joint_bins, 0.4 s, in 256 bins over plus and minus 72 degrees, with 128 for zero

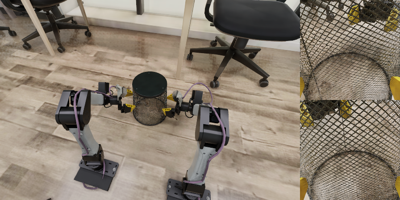R joints 5 115 66 0 -75 -47, 401 -39 134, 10 98 -20, 99 -10 -2, 94. L joints 15 101 48 0 75 51, 367 164 142, 40 -89 -20, -91 -41 0, 94. Camera -124 -79 810, 61 17 -78, 26 -96 0

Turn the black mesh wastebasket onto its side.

131 129 130 135 130 136 255 125 129 128 138 126 118 255
